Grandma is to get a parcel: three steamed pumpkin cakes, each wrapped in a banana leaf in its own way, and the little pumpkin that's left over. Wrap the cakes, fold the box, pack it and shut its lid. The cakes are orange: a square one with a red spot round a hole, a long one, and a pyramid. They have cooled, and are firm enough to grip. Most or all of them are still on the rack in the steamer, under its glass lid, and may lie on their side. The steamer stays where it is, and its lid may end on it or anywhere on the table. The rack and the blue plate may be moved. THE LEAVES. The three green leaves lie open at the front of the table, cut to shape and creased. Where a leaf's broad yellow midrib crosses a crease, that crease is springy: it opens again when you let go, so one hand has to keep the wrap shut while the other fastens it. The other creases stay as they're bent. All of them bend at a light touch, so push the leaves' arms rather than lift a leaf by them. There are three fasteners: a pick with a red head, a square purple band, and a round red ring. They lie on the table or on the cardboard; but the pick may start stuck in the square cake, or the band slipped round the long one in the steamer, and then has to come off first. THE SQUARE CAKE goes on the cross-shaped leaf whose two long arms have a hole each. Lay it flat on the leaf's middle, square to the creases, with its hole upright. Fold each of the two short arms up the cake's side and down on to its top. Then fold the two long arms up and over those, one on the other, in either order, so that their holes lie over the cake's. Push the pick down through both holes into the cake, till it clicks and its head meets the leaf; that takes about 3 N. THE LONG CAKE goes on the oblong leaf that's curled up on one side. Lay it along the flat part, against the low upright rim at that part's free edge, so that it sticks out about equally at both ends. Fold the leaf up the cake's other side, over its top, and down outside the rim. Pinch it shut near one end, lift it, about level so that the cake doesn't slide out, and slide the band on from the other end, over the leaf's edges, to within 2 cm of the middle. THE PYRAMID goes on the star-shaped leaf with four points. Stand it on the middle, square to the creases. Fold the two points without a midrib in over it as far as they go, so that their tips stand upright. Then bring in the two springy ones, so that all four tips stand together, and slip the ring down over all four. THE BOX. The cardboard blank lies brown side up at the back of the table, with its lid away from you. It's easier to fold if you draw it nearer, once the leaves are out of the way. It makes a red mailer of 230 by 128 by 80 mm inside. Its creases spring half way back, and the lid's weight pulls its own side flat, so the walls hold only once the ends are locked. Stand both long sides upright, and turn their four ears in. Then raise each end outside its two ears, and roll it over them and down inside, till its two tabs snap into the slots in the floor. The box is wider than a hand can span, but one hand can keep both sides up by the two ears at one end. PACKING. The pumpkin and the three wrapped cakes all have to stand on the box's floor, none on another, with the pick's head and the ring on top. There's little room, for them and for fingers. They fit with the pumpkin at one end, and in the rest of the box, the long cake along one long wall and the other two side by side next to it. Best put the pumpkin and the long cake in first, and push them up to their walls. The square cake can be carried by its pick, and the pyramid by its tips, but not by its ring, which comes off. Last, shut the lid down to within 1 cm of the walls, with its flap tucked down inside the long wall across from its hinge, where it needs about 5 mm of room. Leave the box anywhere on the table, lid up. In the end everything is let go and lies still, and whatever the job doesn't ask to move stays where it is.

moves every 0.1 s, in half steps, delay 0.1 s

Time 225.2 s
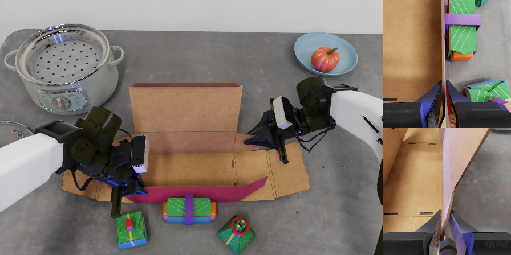C555 R536658351418558500499499600009 L481658317548588500503499400003

R480496498499498498500 L507496502
R482498498499500496500 L507496502
R478498499500500494500 L504498501
R481500500500500494500 L504498501
R490500501499500496491
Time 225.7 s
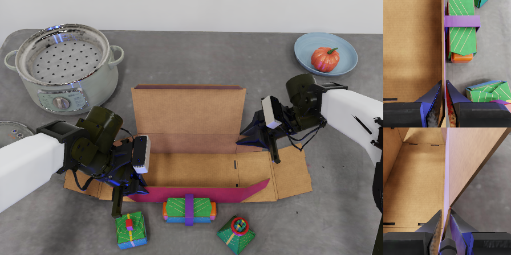C555 R532658350421561498497499600009 L482657317549587500501500400003

R496500501499500498491
hold
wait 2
R496498501
R496498501
R496498501
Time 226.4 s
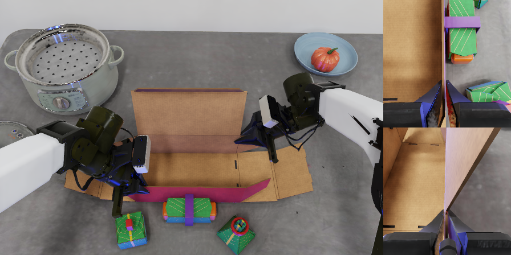C555 R532657350421561498498500600003 L482657317549587500501500400003

hold
hold
hold
hold
hold
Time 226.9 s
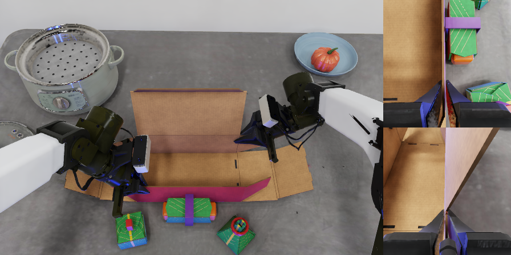C555 R532657351421562499498500600003 L482657317549587500502499400003

L500500500500500500514
L500500500500500500507
hold
R505500502 L492504501
R504500501 L492506501
L492506501
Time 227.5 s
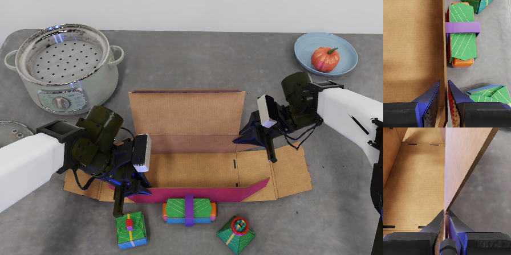C555 R531657351421562498497499600003 L483656317552586500501499400008

L492504501
L492504501
L492504501
L492504501
L490506501502498506500
L490506501502498506500
L492504503501498504510
L494504502501500504510
L494504502499500504506
